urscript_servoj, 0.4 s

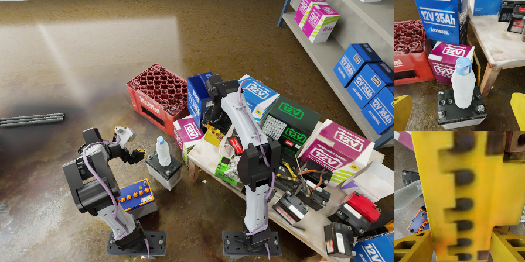R joints 19 118 120 -86 -2 48, 387 -75 266, 9 6 -99, -48 -87 -10, 49. L joints 29 100 52 -17 60 60, 368 248 176, 60 -66 -45, -73 -68 2, 93. Camera -123 14 989, 57 -2 -82, 0 -100 2
servoj([0.3239, 2.0519, 2.0935, -1.5053, -0.0275, 0.8332]) # right
rq_move(122) # right
servoj([0.5001, 1.7446, 0.9105, -0.2951, 1.0501, 1.0540]) # left
rq_move(3) # left

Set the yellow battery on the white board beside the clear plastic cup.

servoj([0.3924, 2.1736, 2.2324, -1.3892, 0.0560, 1.0036]) # right
rq_move(187) # right
rq_move(0) # left
